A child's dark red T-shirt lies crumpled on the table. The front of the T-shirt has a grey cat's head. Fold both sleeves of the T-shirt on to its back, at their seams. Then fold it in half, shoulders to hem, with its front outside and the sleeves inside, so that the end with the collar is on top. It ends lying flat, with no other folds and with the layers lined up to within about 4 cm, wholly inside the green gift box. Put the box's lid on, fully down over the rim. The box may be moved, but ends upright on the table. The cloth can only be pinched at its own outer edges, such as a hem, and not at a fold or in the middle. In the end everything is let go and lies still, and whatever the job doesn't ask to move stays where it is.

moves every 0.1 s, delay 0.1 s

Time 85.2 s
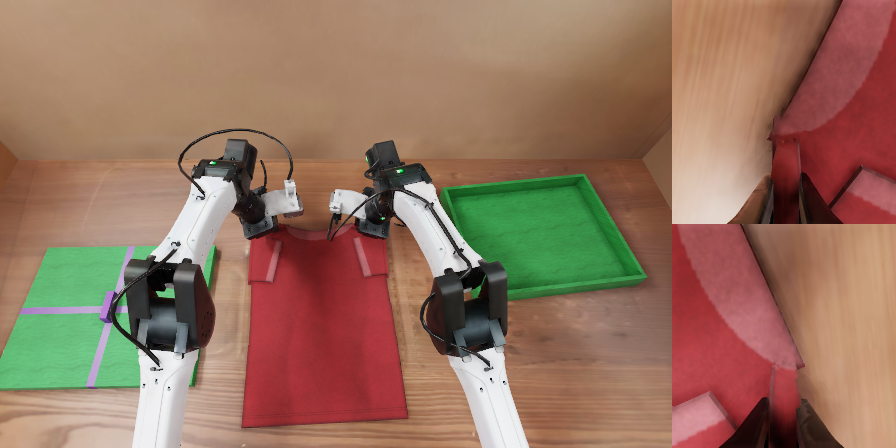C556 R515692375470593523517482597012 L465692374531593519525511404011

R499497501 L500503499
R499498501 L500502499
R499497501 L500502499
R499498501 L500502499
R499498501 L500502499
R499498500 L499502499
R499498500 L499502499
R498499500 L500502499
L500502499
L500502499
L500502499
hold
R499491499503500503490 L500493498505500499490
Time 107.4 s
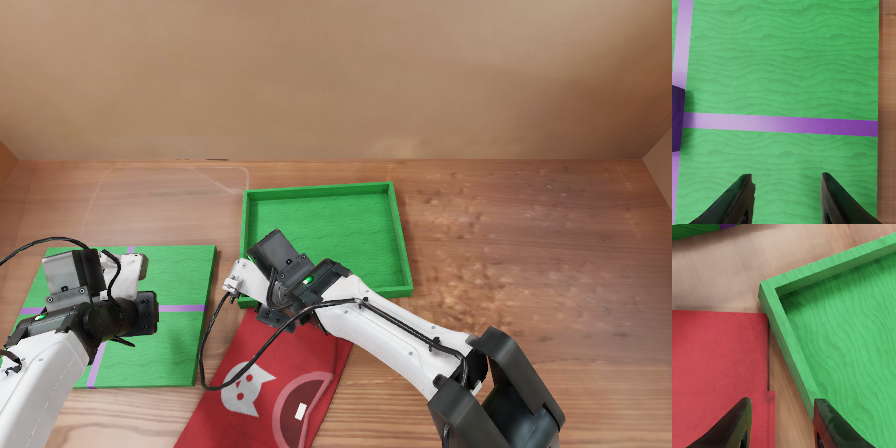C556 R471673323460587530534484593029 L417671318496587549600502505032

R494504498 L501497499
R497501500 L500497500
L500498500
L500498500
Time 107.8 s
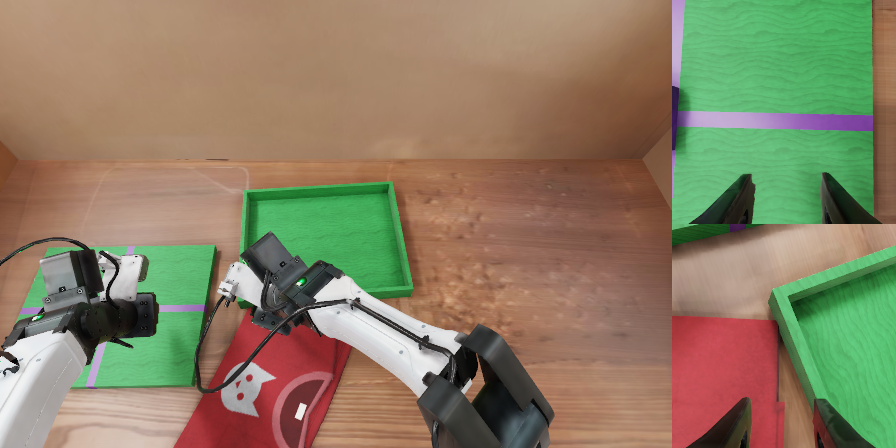C556 R469675322459587528532485593029 L417671318498587548600501503032

L499498500
L499498500
L499498500
hold
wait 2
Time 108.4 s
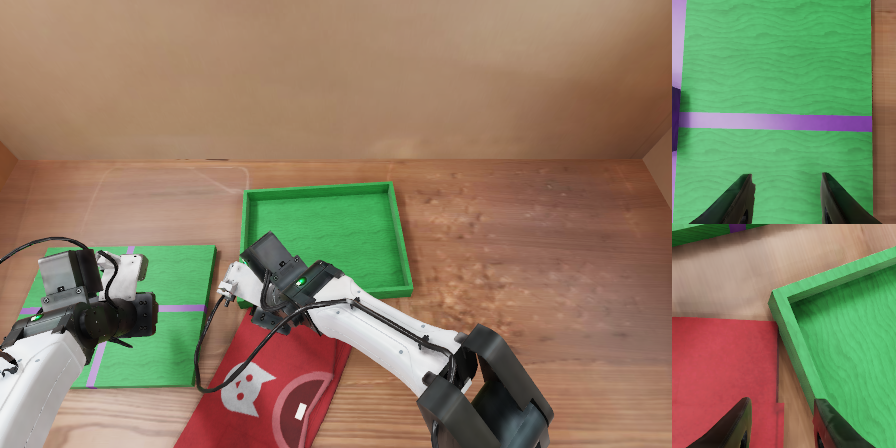C556 R469675322459587528532485593029 L417670318498587549600501503032

hold
R500507500
R500515500
R501531499
R504546496
R508550492497500497500
R509544491497500496500
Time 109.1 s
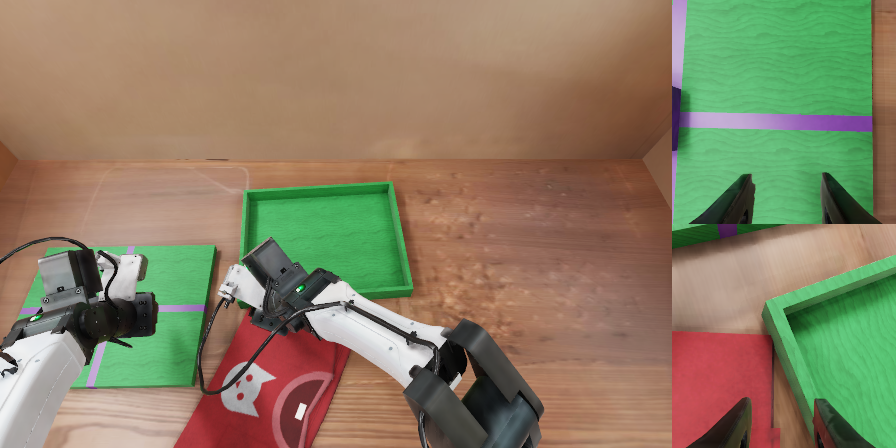C556 R467684323457585530533483593029 L417670318498587549600501503032

R507526493498500498500
R506513494
R506509495
R506508495
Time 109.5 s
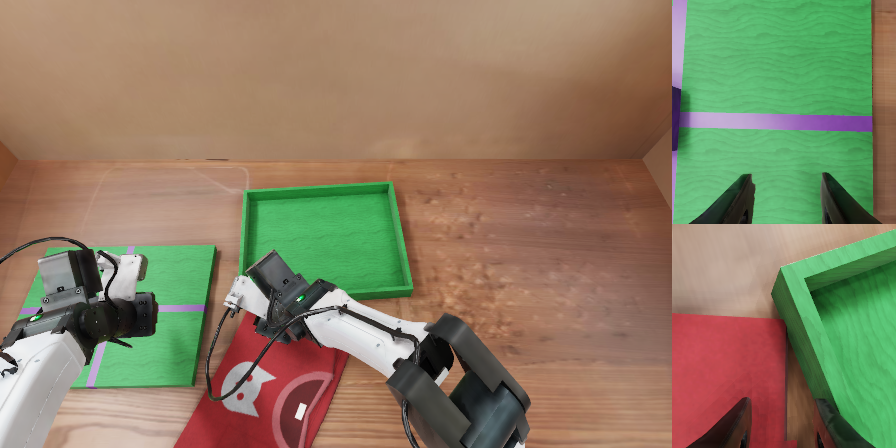C556 R468688323458586530532484593029 L417670318498587549600501503032

R506508495
R506508495
R505505496
R502501498
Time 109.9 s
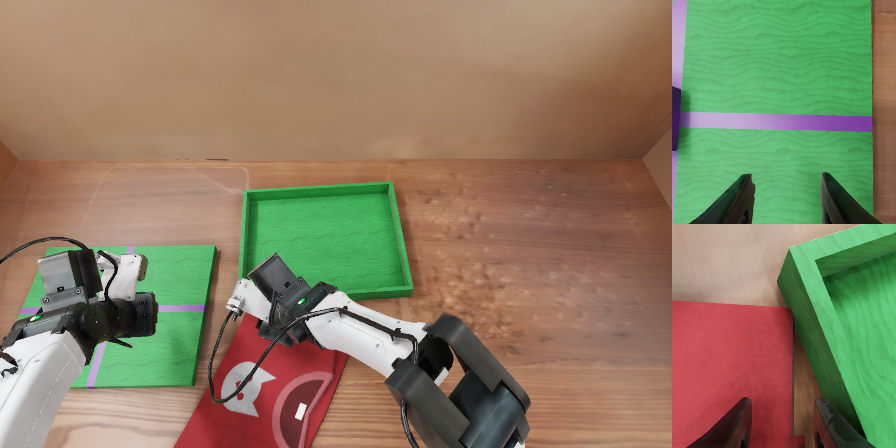C556 R469690322459587529532484593029 L417670318498587549600501503032

hold
hold
hold
hold
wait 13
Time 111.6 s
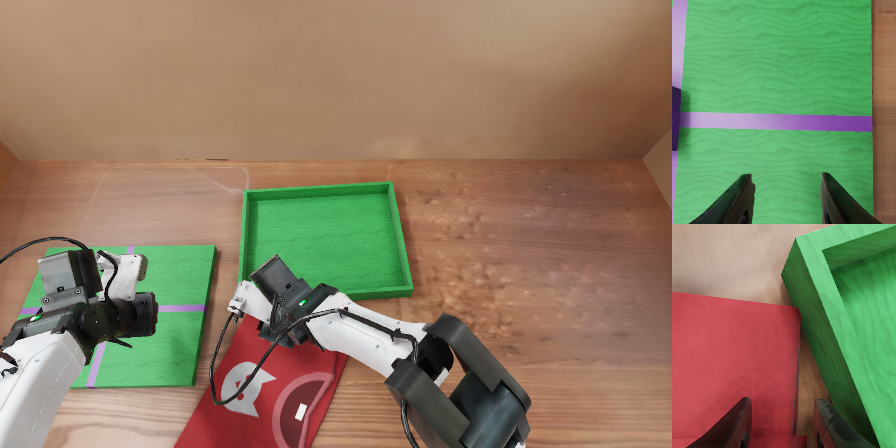C556 R469691321459587528532485593029 L417670318498587549600501503032

R500499501500500500470
R500499501500500500470
R500498501500500500489
R500498501500500500489
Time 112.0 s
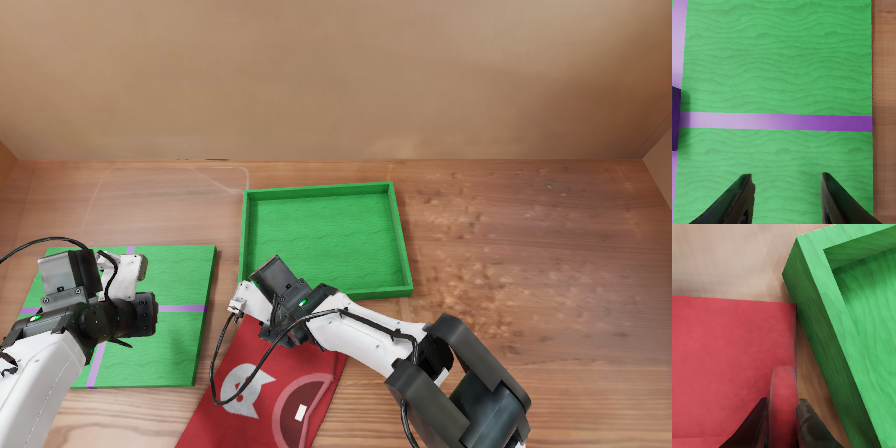C556 R469691321459587528532485594012 L417670318498587549600501503032

R500498501500500500489
R499498502
R499498502
R499498502
R499498502
R499498502
R499498502
R498498502
R499498502
R498498502
R498498502
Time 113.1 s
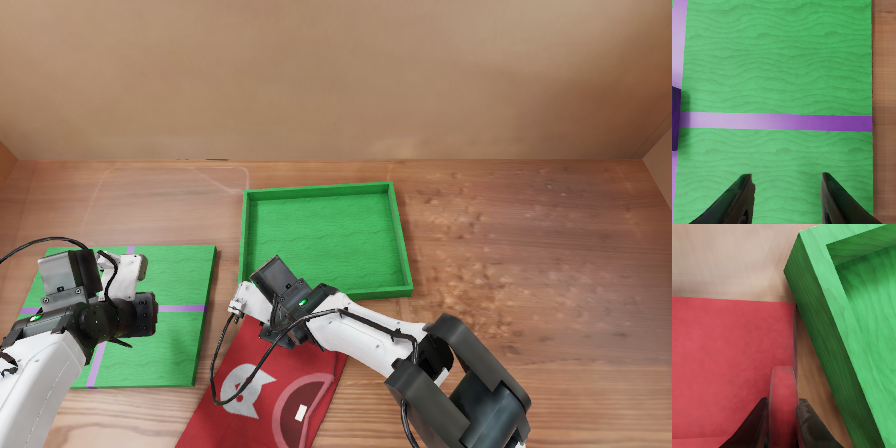C556 R469691321459587528532485594012 L417670318498587549600501503032

R499498502
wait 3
R504499500500502500490
R508498500500505500490
R519496499500510500490
R530494498500516500490
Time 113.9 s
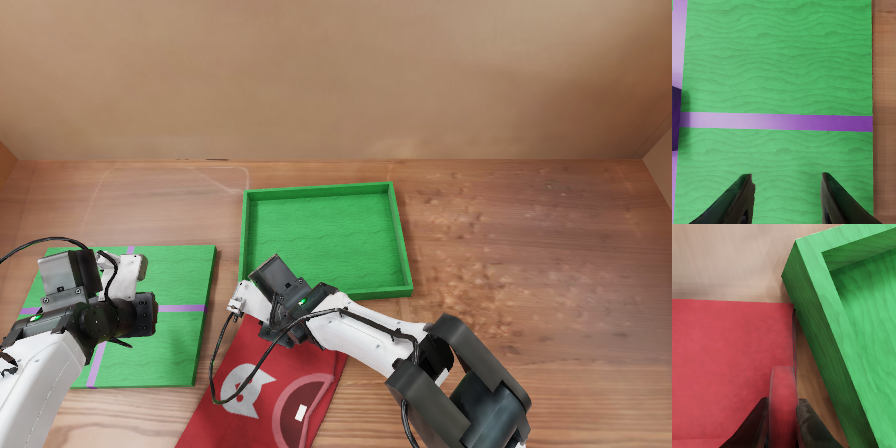C556 R469690321459587528532485593012 L417670318498587549600501503032

R540496498500522500490
R547500501500526499490
R553505502499528498490
R554507503499529498490
